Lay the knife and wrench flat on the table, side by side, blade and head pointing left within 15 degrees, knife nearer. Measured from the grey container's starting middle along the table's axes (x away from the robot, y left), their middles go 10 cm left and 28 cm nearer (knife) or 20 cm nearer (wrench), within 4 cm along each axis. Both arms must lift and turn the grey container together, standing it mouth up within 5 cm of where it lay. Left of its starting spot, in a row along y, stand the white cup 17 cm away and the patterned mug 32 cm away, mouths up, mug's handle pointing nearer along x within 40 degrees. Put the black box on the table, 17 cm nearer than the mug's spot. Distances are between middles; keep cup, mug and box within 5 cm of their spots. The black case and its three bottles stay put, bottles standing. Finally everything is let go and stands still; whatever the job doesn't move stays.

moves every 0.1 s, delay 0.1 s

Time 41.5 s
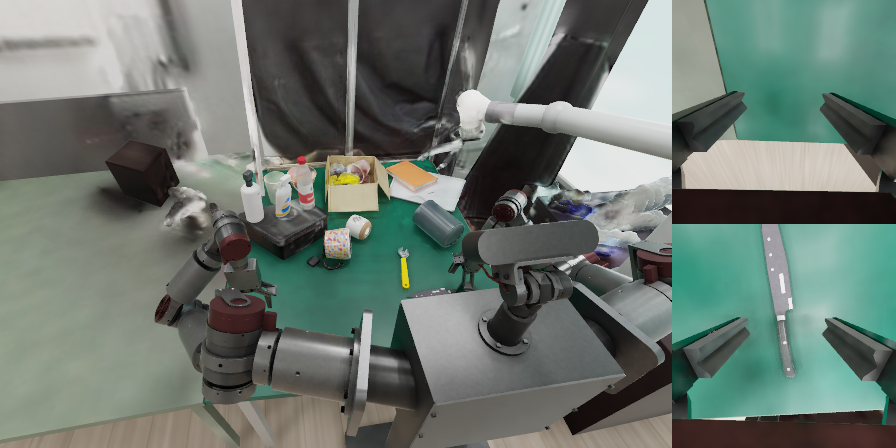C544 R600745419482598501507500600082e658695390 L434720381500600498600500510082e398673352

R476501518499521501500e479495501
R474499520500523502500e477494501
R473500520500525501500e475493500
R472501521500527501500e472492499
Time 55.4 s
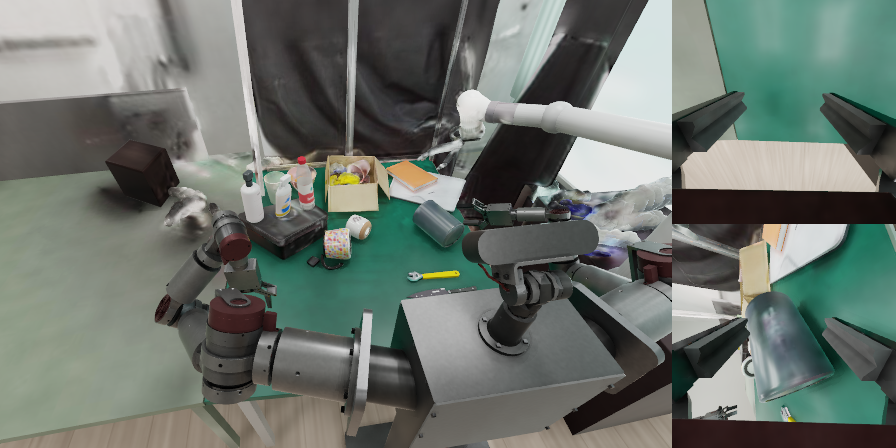C544 R625731499426545550547588491081e661683397 L434720381500600498600500510082e398673352

hold
R495502500 L500500500500500500460
R489505500 L500500500500500500460
R490504500 L500500500500500500460e489487495
R490504500 L500500500500500500460e486482493
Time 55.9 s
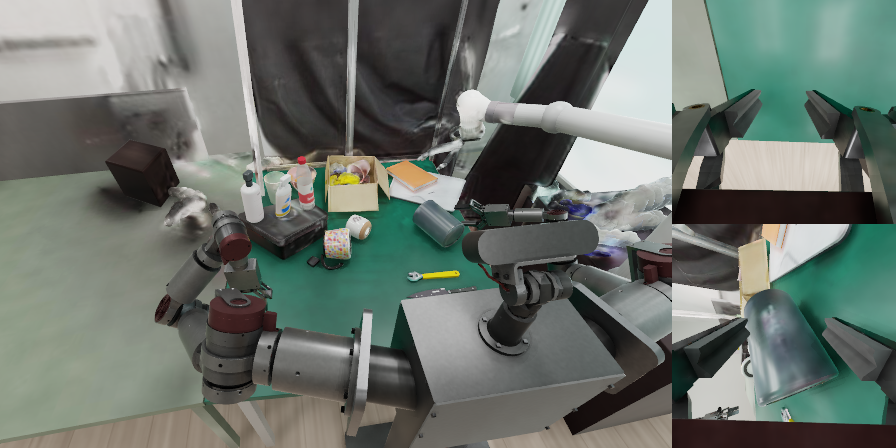C544 R622732499426545550547588491081e660683397 L434720381501600498600500510045e398672352

R488505500 L498499500500499500462
R491504500 L500500499500500500477
R490502497
R489501494500499500500 Le488482494
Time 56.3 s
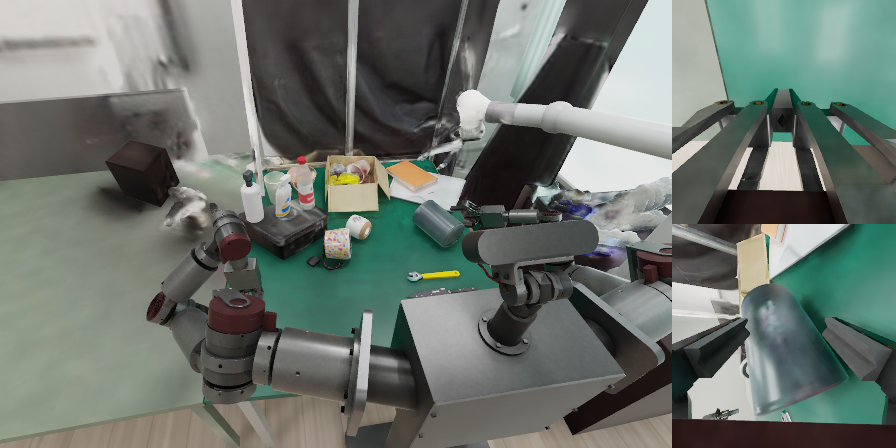C544 R618734499426545551547588491081e657684396 L434720381500600498599500510000e395669351

R490501495 Le487481494
R492501494501498501500 L497499500
R490500491501498502500
R492500493
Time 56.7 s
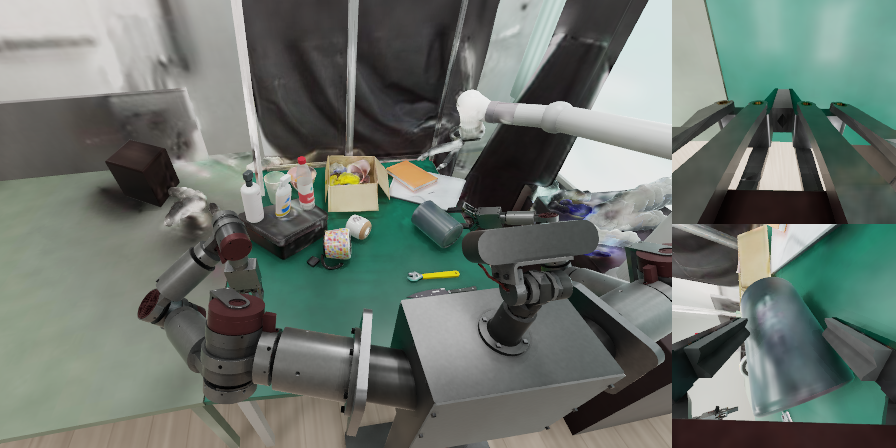C544 R614734496425544549547588493081e655685395 L434720381500600498599500510000e393665350

R491500493500498502500
R490500492501497502500e501504497 Le494489497
R493500494 Le494489497
R493500493501498502500
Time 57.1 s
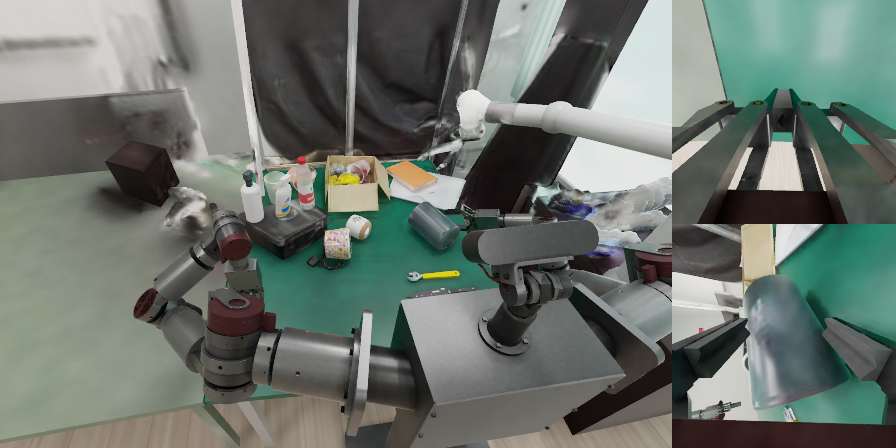C544 R611734494423542548545589494081e653687394 L434720381501600498599500510000e392664349

R489500492501497502500
R493500494
R492500493501498502500
R489500492502497502500
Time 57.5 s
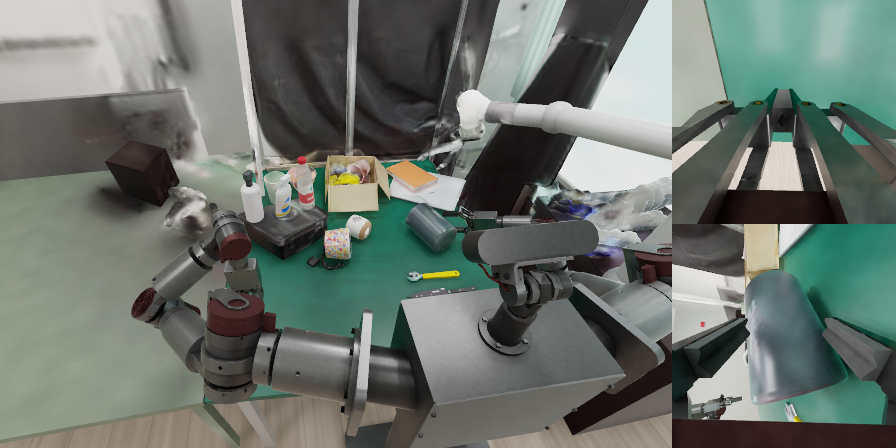C544 R608734491420539546543590497081e652688393 L434720381501600498599500510000e391663349

R492500494
R492499494501498501500
R489499492501497502500
R492500493
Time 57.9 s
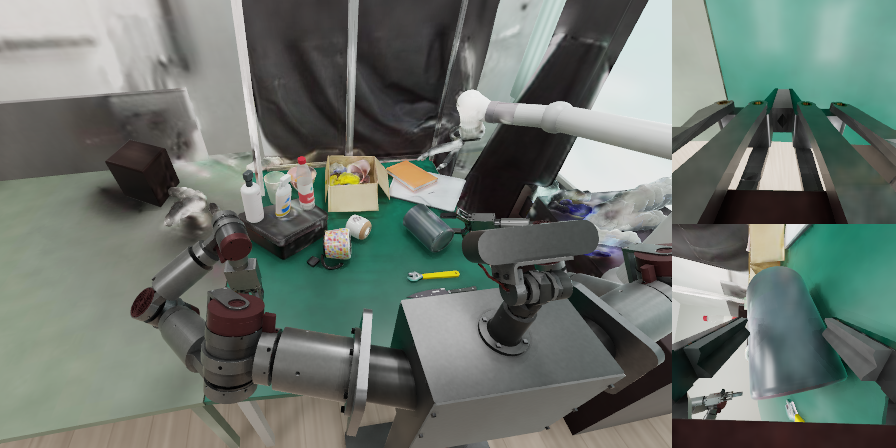C544 R604734488418537544541591501081e652688392 L434720381501600498599500510000e391662349

R492500494501498501500 Le498494499
R491500493502497501500 Le498494499
R491500494502498502500
R492500495501498502500
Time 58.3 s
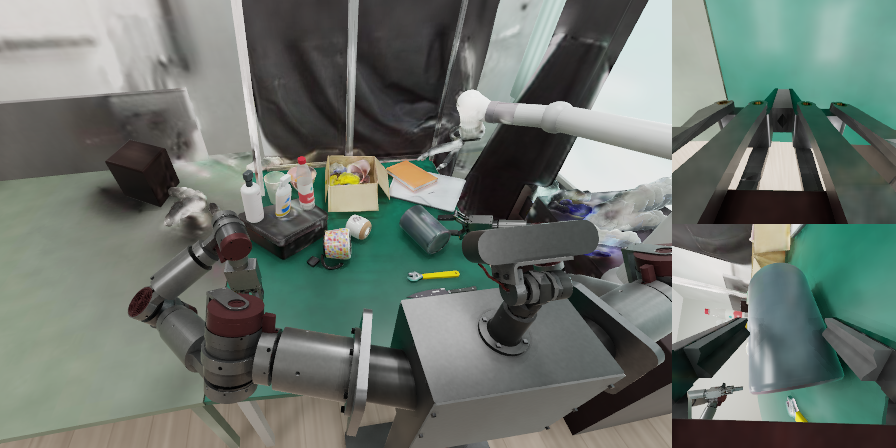C544 R600734486416535542540592504081e651689391 L434720381501600498599500510000e390661349

R492500494501498501500
R494500495502498500500
R494500496
R495500496501499501500
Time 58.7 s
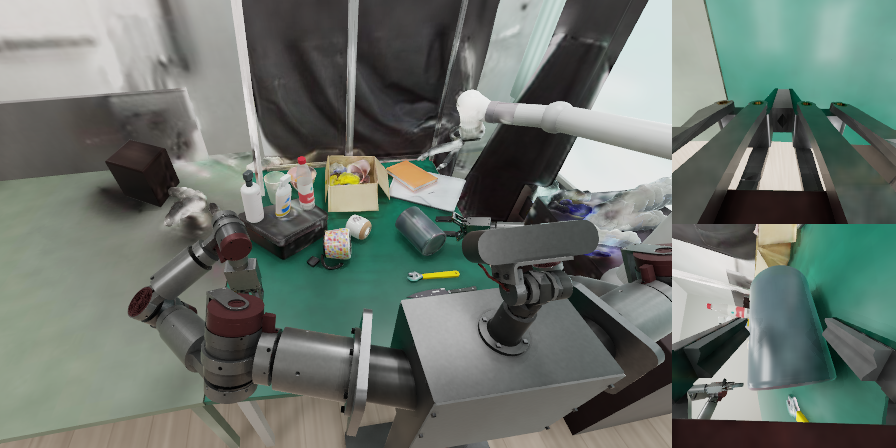C544 R597734484414533540538592507081e650690390 L434720381501600498599500510000e390661349

R494499496
R495500496501498501500
R495500497
R497500498
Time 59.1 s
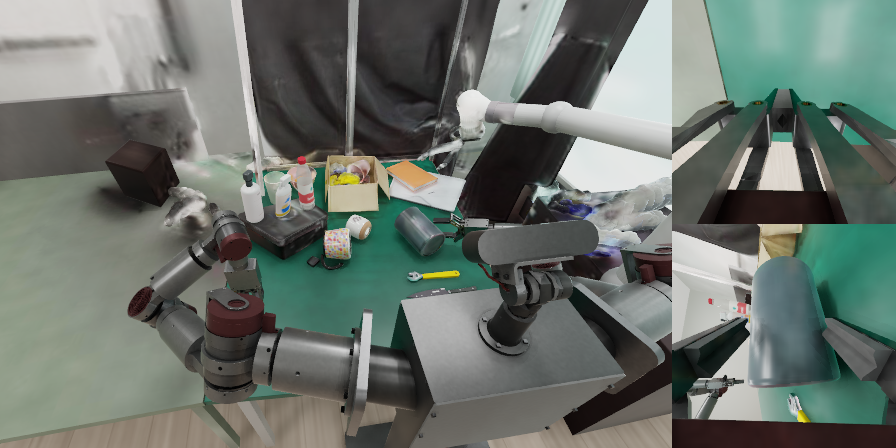C544 R594733482413531538537592509081e650690390 L434720381501600498599500510000e390661349

R497500498501499500500
R497500498
R498500498
R498500498501499501500
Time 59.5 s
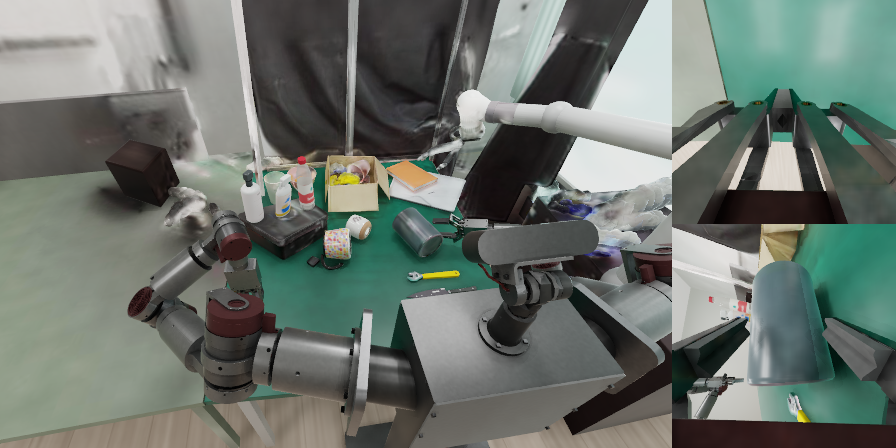C544 R594733481413530538537592510081e650690390 L434720381501600498599500510000e390661349

R497500498
R498500499
R498499499
R498500498
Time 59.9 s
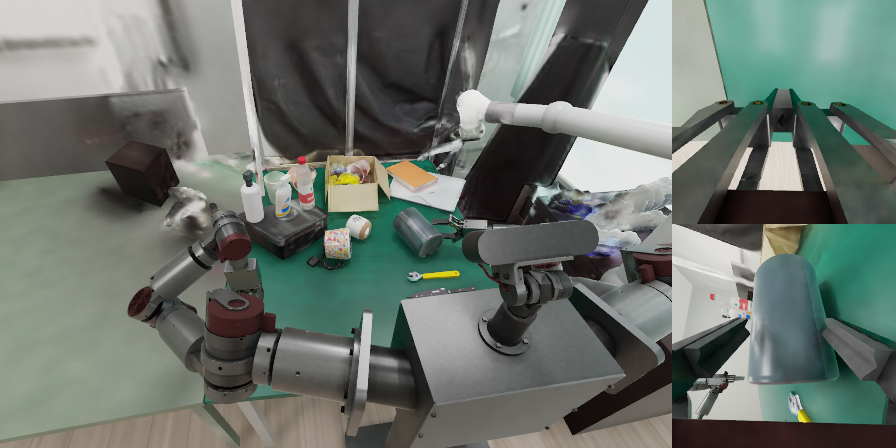C544 R593733480412529537536593512081e650690389 L434720381501600498599500510000e390661349

R498500498501499500500
R498500499
R498500499
R498500499
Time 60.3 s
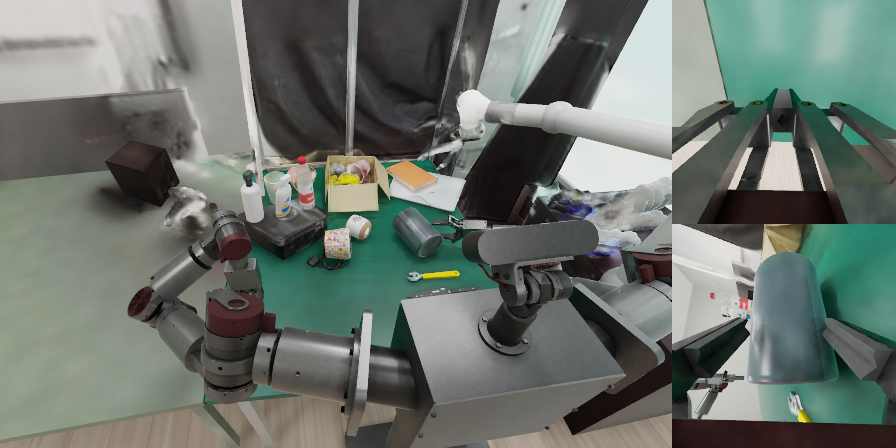C544 R592733480412529537536593513081e649690389 L434720381501600498599500510000e390661349

R498500499501499501500
R497500498
hold
hold
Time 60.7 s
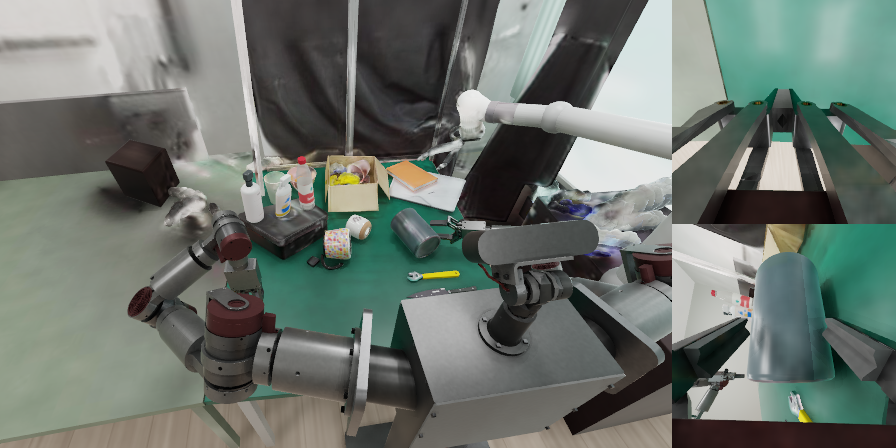C544 R591733479411528536535593514081e649691389 L434720381501600498599500510000e390661349

hold
hold
hold
hold
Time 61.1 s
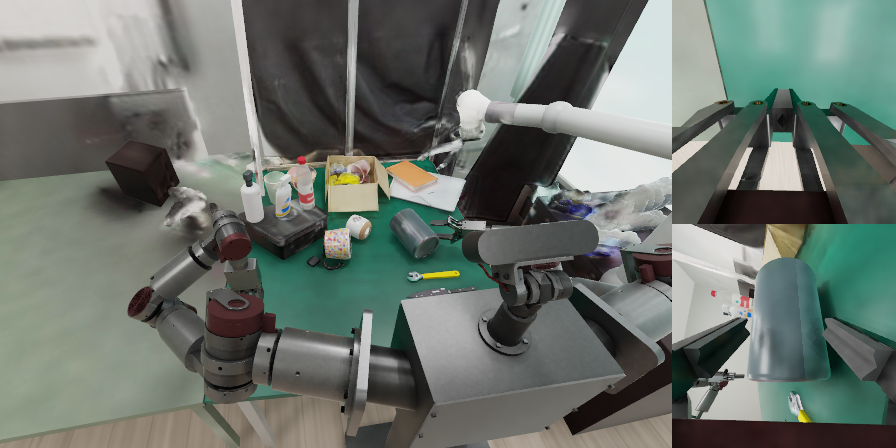C544 R591733479411528536535593514081e649691389 L434720381501600498599500510000e391661349

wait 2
L508503507501501499500e504502505
L529511526504503496500e513507515
L556519547508507493500e524513527
L579523560512511492500e535516535
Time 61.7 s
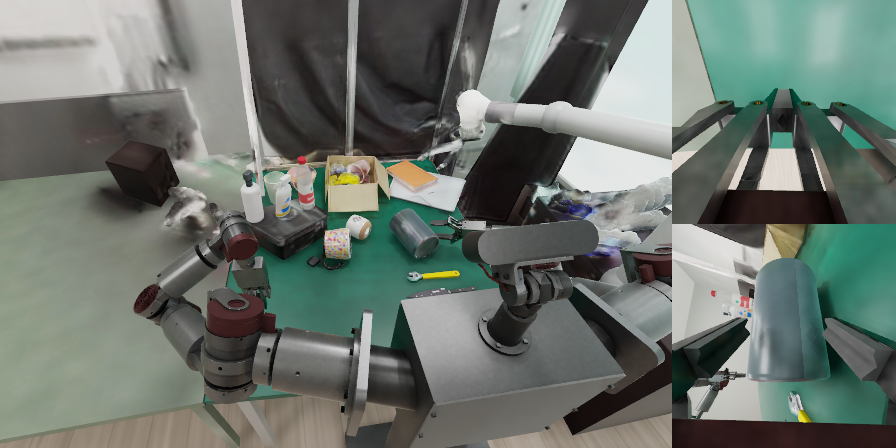C544 R591733479411528536535593514081e649691389 L442723388504600502600495507000e394663353

L594522564515514491500e544517537
L601517559517517491500e548516534
L600511548517517493500e548513530
L585505534514515495500e542509523
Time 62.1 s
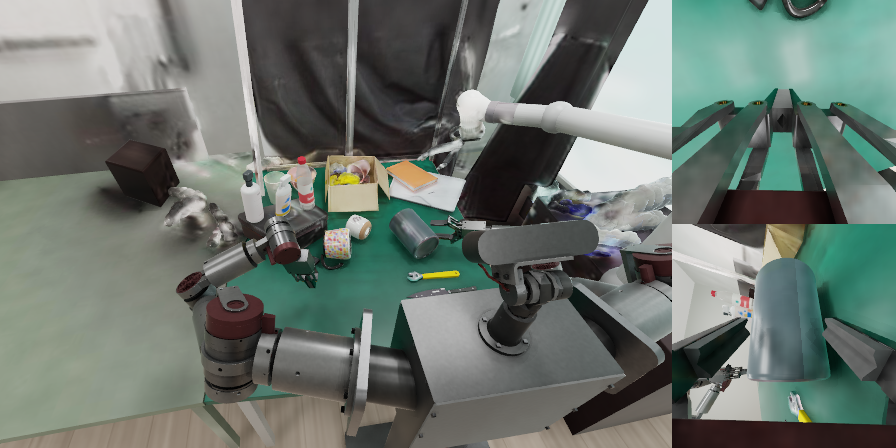C544 R591733479411528536535593514081e649691389 L481732413519596522597484483000e410669366

L554500518509510496500e526505513
L523499507503504498500e511502505
L505500500
L500500500
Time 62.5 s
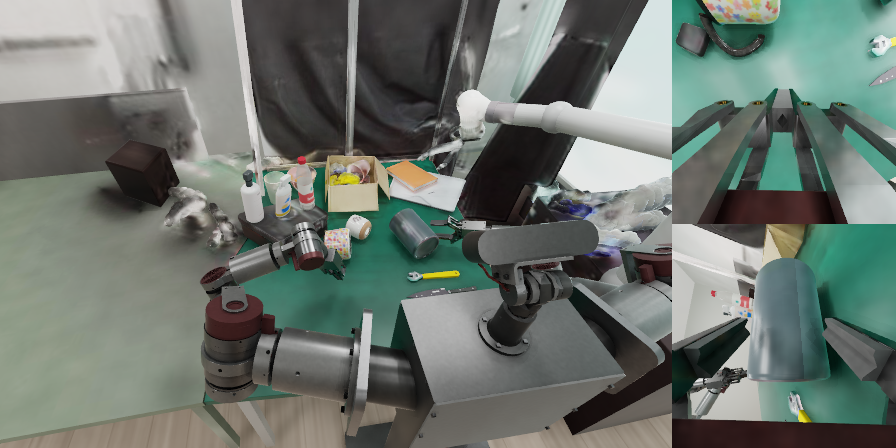C544 R591733479411528536535593514081e649691389 L500732420527592529594482470000e421671371

hold
hold
L503501503501501500500e501501500
L512504510503503499500e506502502
L524507519504505497500e511504503
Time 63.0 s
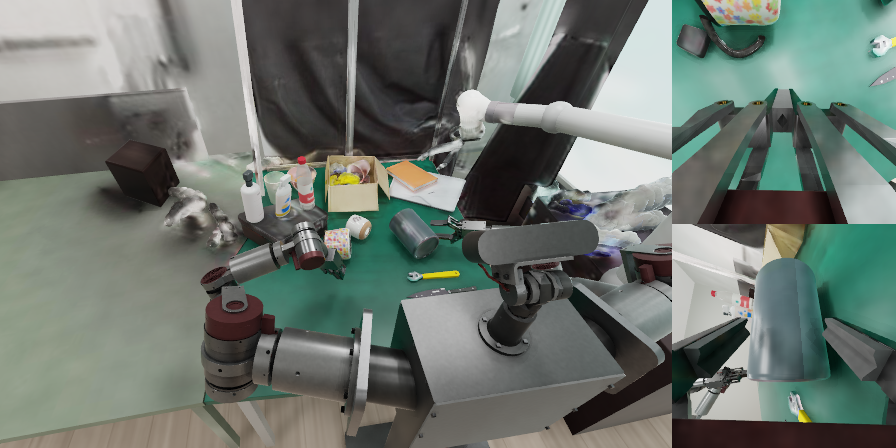C544 R591733479411528536535593514081e649691389 L501732421527592530593482469000e422672371

L534510527506507496500e517506505
L541512534509509497500e522507506
L546514539512511497500e527507506
L549513541515513498500e529508505
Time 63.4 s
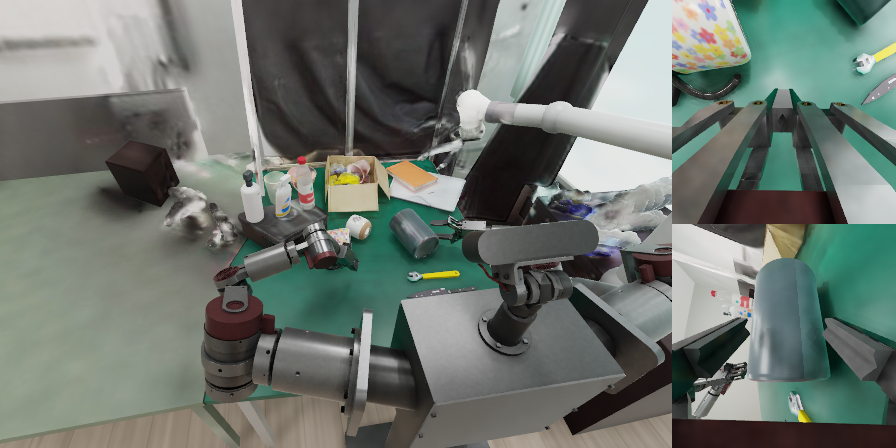C544 R591733479411528536535593514081e649691389 L516736435536586536588483455000e429674373

L550513541517514500500e532508504
L549510538518515501500e533507503
L549508535519517502500e533507502
L547505528519517503500e531506500
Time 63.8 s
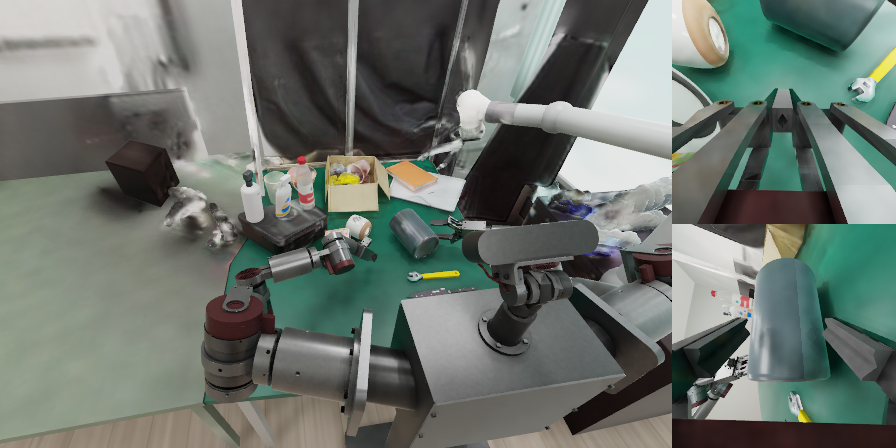C544 R591733479411528536535593514081e649691389 L536741452545575549575498434000e442677375

L544503522519516504500e530506499
L538501515517515504500e525505498
L532499510514513504500e521503498
L524499505511510503500e516502498
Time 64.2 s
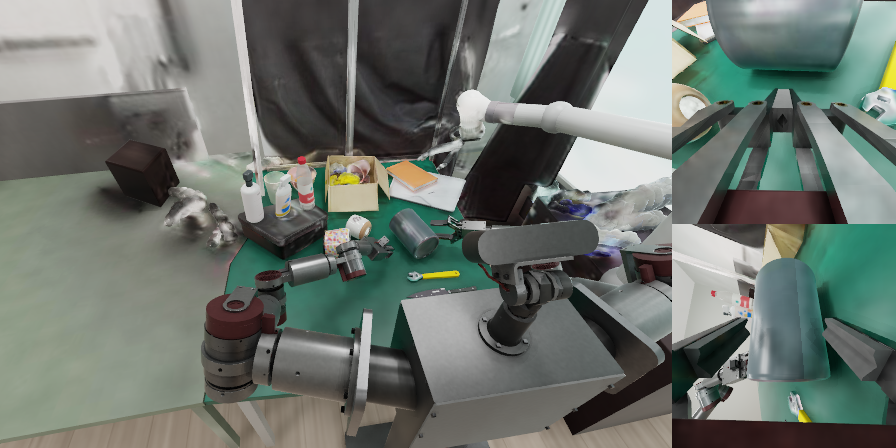C544 R591733479411528536535593514081e649691389 L553742461553564556558521421000e453679374

L515499502506506501500e509502498
L505501500e504501499
hold
hold
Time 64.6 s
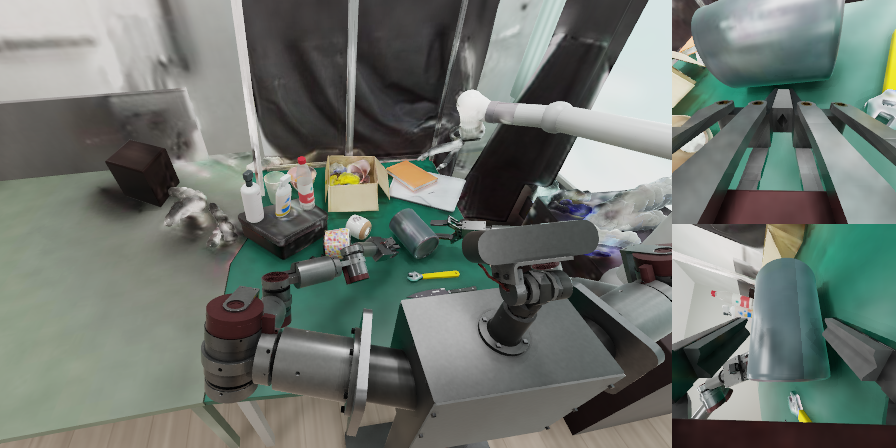C544 R591733479411528536535593514081e649691389 L558741462556560557551529419000e457679374

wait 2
R499499499501499499500 L502502501500500500506
R499499499501498497500 L504503503
R498499500501497497500 L506504503
R498499499501497497500 L507505503
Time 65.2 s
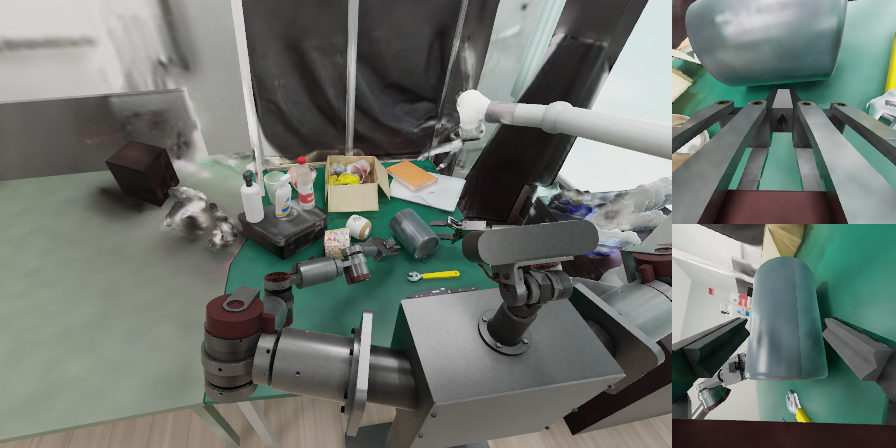C544 R591734479411530535537592515081e649690389 L559743462556560557551529419000e458679373

R498500499501498497500 L508506503
R497500499502497497500 L509506504
R498500499 L506503502
R498500499 L505502502
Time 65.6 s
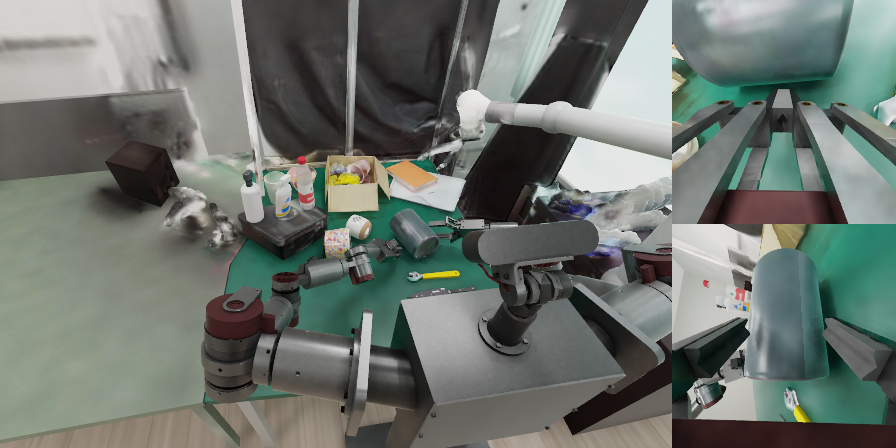C544 R589734478411532532539590518081e650689391 L562746464556561557551528419000e463679373

R496501498501499498500 L506504504
R496501498501498498500 L507504503
R495502498 L506500502
R495503498 L505497502
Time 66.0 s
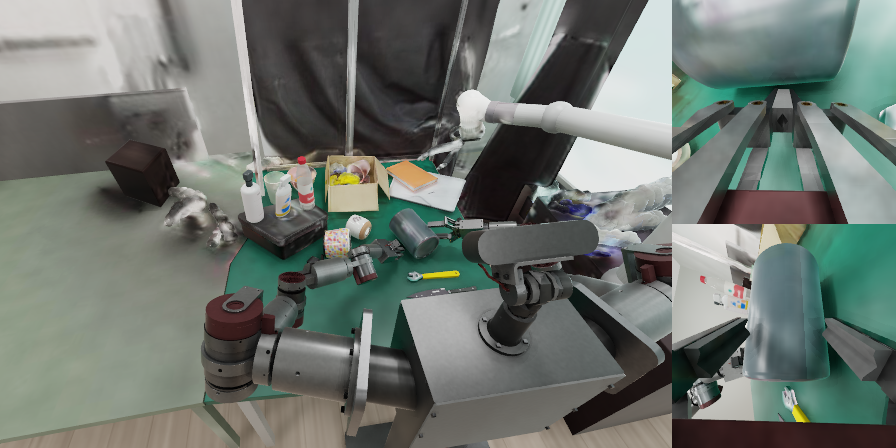C544 R588734478411534531541589519081e649689391 L564748465556561556551528419000e467678372

R497502498 L504497501
R497502498 L504498501
R495502498 L504498502
R496501498 L503498501
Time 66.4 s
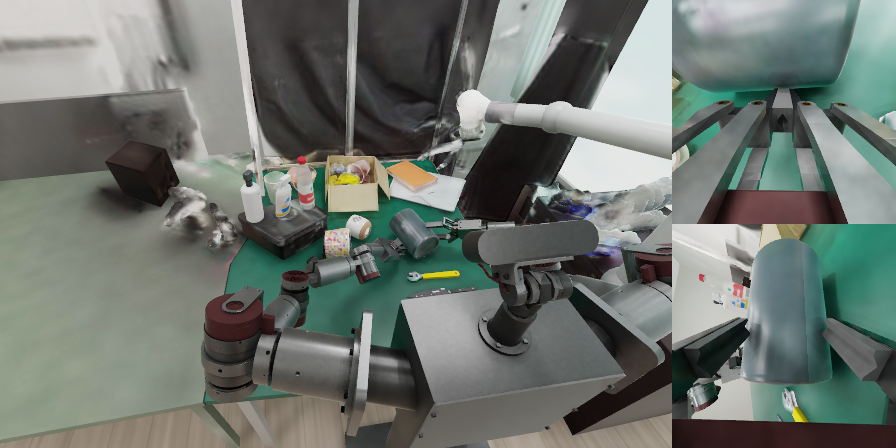C544 R587734478411534531541589520082e648689390 L565747465556561556551528419000e469677373

R498496498500500500495 L502493500
R499490499500500500495 L501489500501500499500
R499488499500499500495 L500487502
R499488499500499499506 L500487501502501499500e490495505
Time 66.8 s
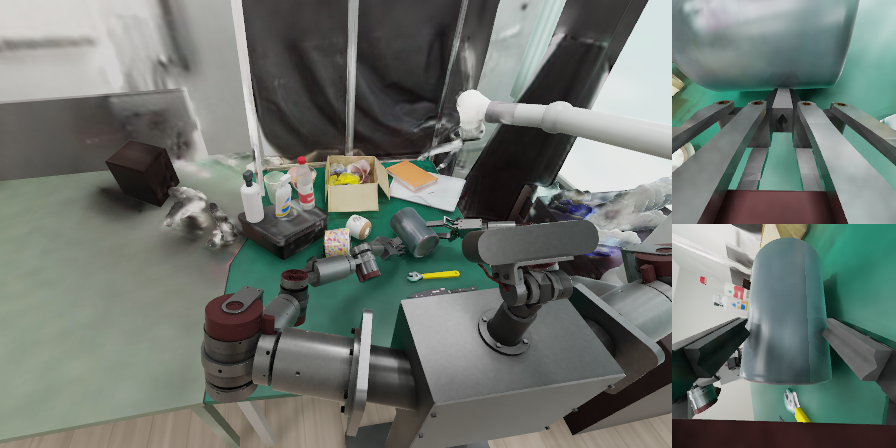C544 R587733478412534532541589519081e646689390 L565745466555561557552529419000e469677373

R499492499 L500492501
R498498498 L499496502
R498500499
hold
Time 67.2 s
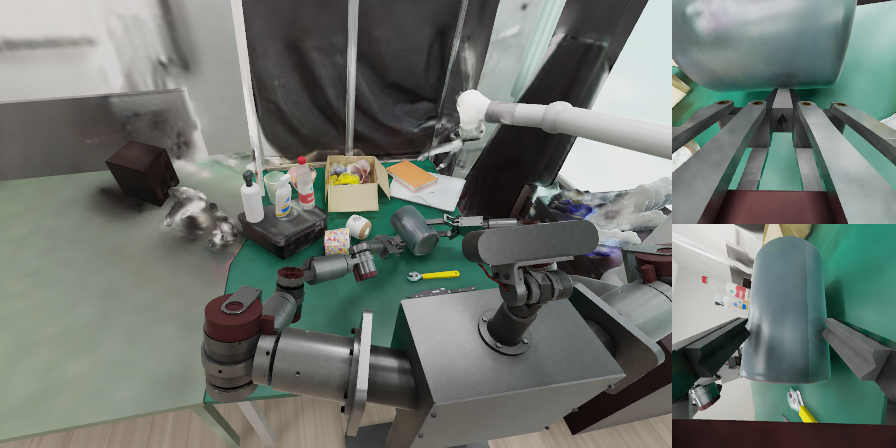C544 R587730478412535532542589519081e645689390 L565743466556559557551529419000e466676374

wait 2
R498495497502499501500 L502493500502501501500
R498491494504498502500 L503487500503502501500
R497492494503498501500 L503488500503502501500
R497491494502498501500 L502488500503502501500
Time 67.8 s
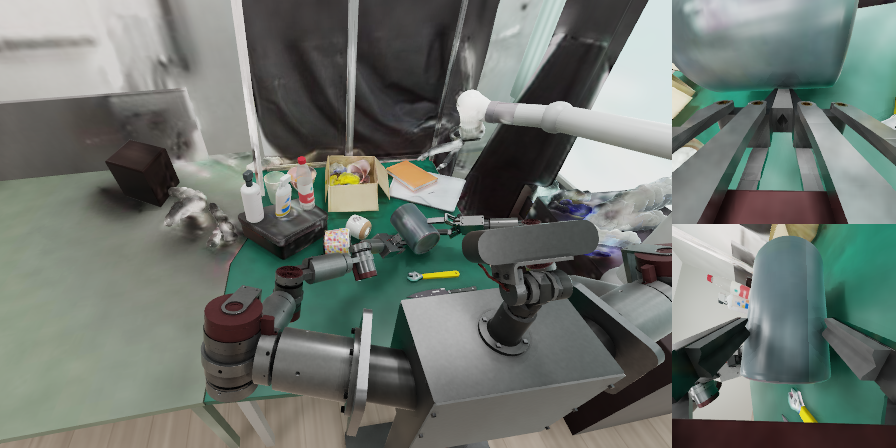C544 R587727477411533532541588523081e644689390 L565740466556559558550531420000e465675375

R498488494503498502500 L502486499503502501500
R498491495502498502500 L502489499502502501500
R498492492505499503500 L501490498504503502500
R500490489510499504500 L502488497506505503500
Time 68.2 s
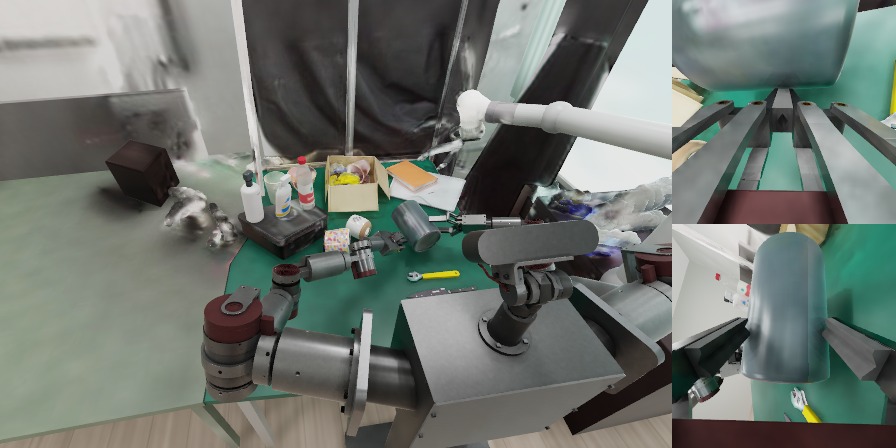C544 R587723476410529533539588528081e643689389 L565736466556558559548536420000e463674376

R499493490508499503500 L502491498505505503500
R498493490508500504500 L501490498505505504500
R499491488511500504500 L502487497506505504500
R499494490507499503500 L502489498505504503500
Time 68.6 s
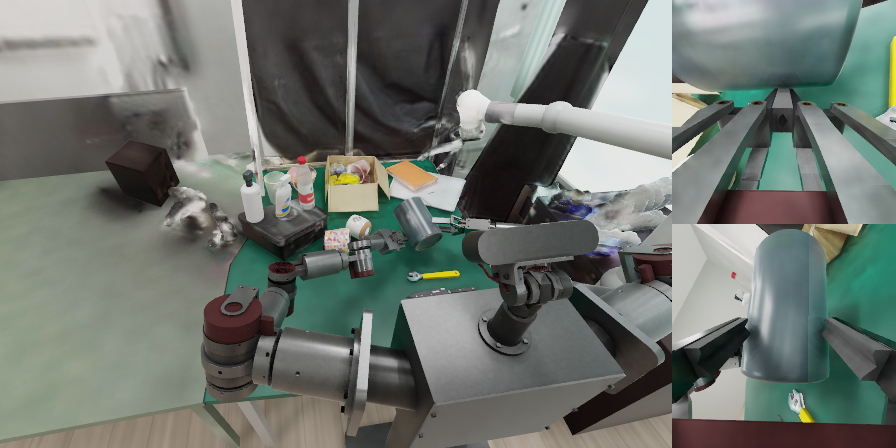C544 R588720473409520536535584542081e642692385 L565732465557557559540544420000e461673377

R498497490507496501500 L502493498505505504500
R499497489510494500500 L502493497506506505500
R499497488511493500500 L502492498507506505500
R500499489512493499500 L502493498507506505500
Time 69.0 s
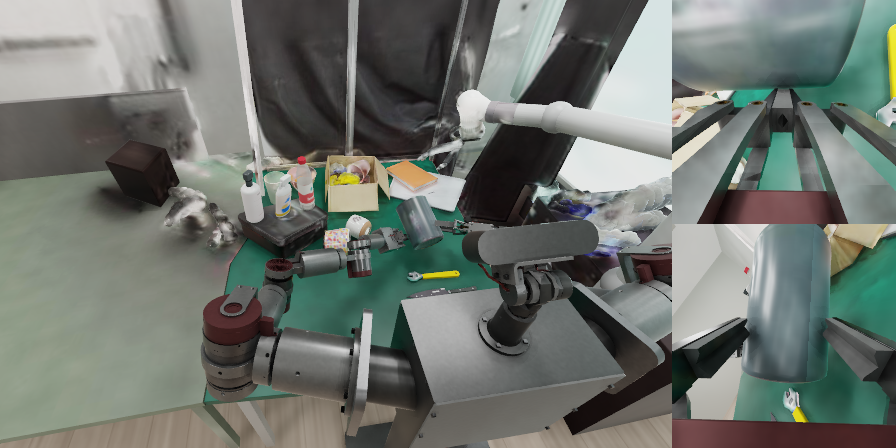C544 R588718469407514534532577555082e643694383 L564730465557556560531553421000e459671378

R500499490512493498500 L503494498507506506500
R500500491511494497500 L503494498506506505500
R499501492512494497506 L503494498506506505500
R499502492512494496500 L503495499506506505500
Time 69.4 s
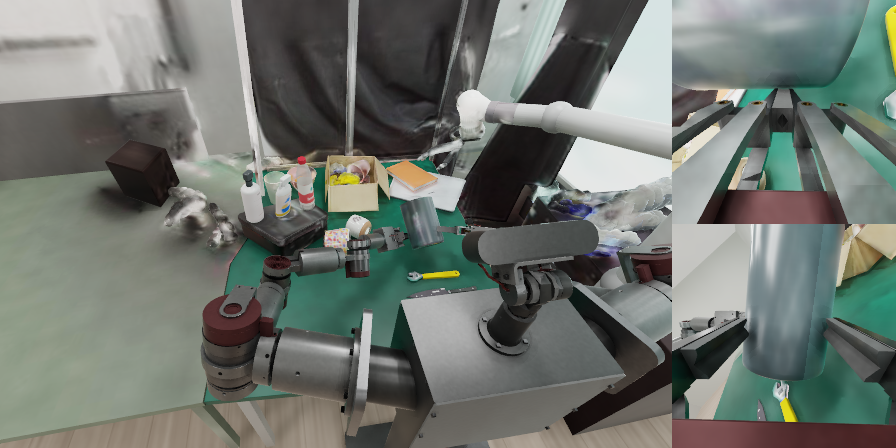C544 R589718465405513528529565571083e647695384 L564728464558555560520562424000e458669379

R500503493512495495500 L503496499506506505500
R498503493513495495500 L504496499506506505500
R499504495513495495506 L503497500506505504500
R499505496512495494500 L503497500505505504500
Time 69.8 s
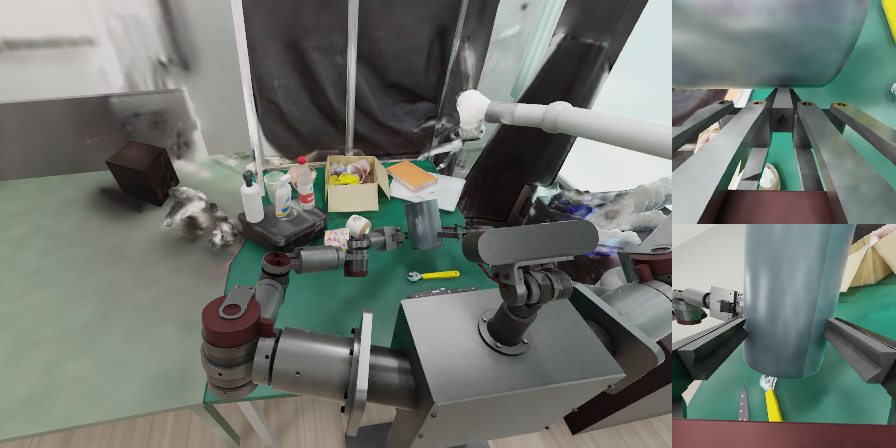C544 R589720463404515523528547584084e649695385 L565727465558554561509570429000e457667380

R499506497512495494500 L503499499505505505500
R499506497513496493500 L503498501505504504500
R500507498513496493500 L503500501504504504500
R499508498514496493506 L503501501504505504500
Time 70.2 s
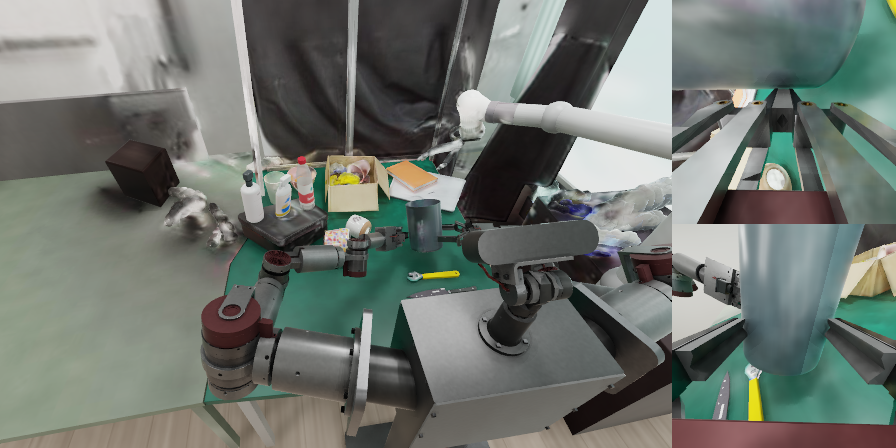C544 R589722462405521521527527592085e650695385 L565727465558554561501575433000e458666380

R499511499513497493500 L503502501504504504500
R499514499512498493500 L502505501503504504500
R498509498507499496500 L503503500502503502500
R498508499505499495500 L503503501502502502500
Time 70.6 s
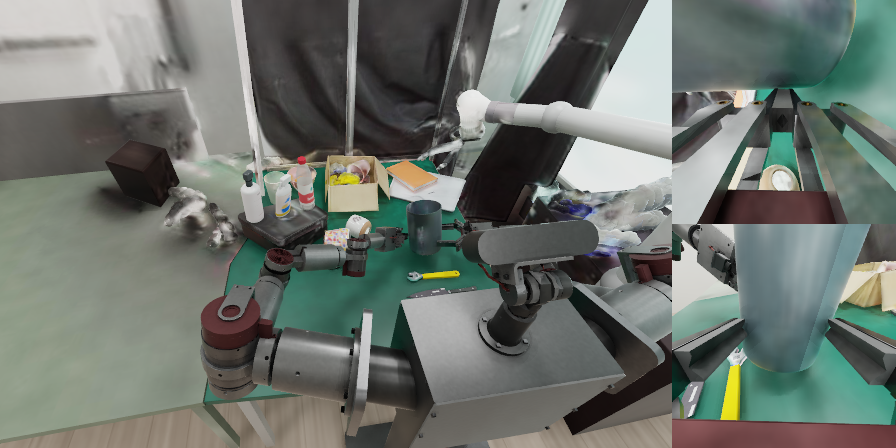C544 R589726463406527523526508596086e649695384 L565729466558555561493577437000e459665380

R499511500507499492500 L502506501502502502500
R499514499506499491500 L503509500501502502500
R498515499505499492500 L502511499500502502500
R498511499504499494500 L502508499
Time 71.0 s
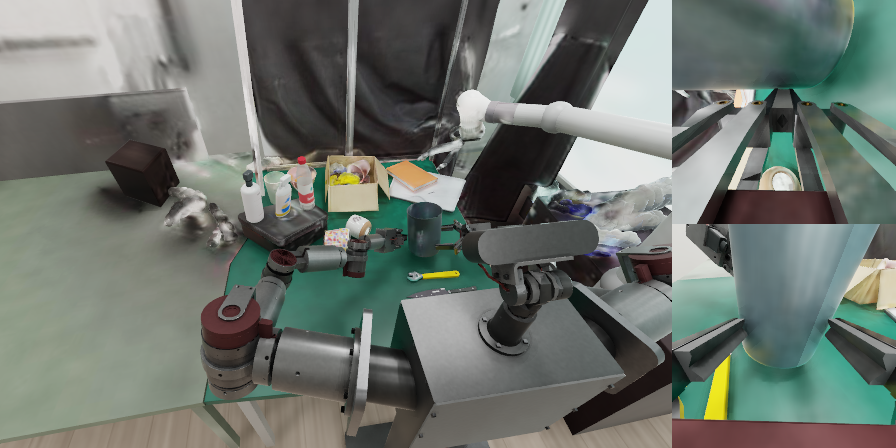C544 R590731464410535525526497597086e647697382 L565732467557556560489578439000e461666380

R498511499502500495500 L503507499500501501500
R498512498501500494500 L503510499499501501500
R498513498500499495500 L503512498
R498512498499499496500 L503511498499500500500
